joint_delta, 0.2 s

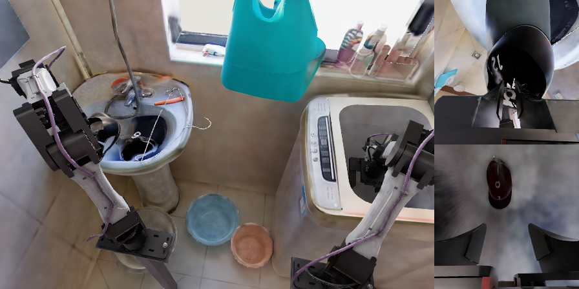R joints -24 138 77 -13 -3 -23, 387 -445 355, 28 -6 -96, -1 -100 6, 86. L joints 48 103 87 -64 12 2, 253 501 616, 28 0 -96, 67 -72 19, 21. Camera -200 -7 1288, 58 12 -80, 19 -98 0

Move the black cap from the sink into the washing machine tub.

R498423497417492496501 L464434440573604540479
